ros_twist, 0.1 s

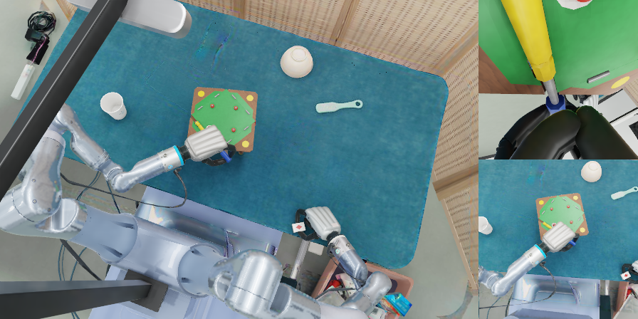R 219 -318 8, -39 66 -65, 86 51 0, 24, tips -21 91 116, -41 110 144, -39 76 93, -50 75 74, -64 75 60. L 313 -49 155, -10 -66 -74, 75 -54 38, 14, tips 9 97 115, 33 106 145, 30 72 85, 43 78 70, 57 75 56. Camera 7 -193 1224, 28 10 -95, 34 -94 0

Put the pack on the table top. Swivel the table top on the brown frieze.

right_twist: {linear: {x: 0.000, y: 0.000, z: 0.000}, angular: {x: 0.00, y: 0.00, z: 0.00}}
right_gripper: {position: 0.000}
right_thumb: {thumb_x: 0.000, thumb_y: 0.000, thumb_z: 0.000}
right_index: {index_x: 0.000, index_y: 0.000, index_z: 0.000}
right_middle: {middle_x: 0.000, middle_y: 0.000, middle_z: 0.000}
right_ring: {ring_x: 0.000, ring_y: 0.000, ring_z: 0.000}
right_little: {little_x: 0.000, little_y: 0.000, little_z: 0.000}
left_twist: {linear: {x: 0.007, y: -0.016, z: 0.001}, angular: {x: 0.00, y: -0.01, z: 0.11}}
left_gripper: {position: 0.000}
left_thumb: {thumb_x: 0.000, thumb_y: 0.000, thumb_z: 0.000}
left_index: {index_x: 0.000, index_y: 0.000, index_z: 0.000}
left_middle: {middle_x: 0.000, middle_y: 0.000, middle_z: 0.000}
left_ring: {ring_x: 0.000, ring_y: 0.000, ring_z: 0.000}
left_little: {little_x: 0.000, little_y: 0.000, little_z: 0.000}
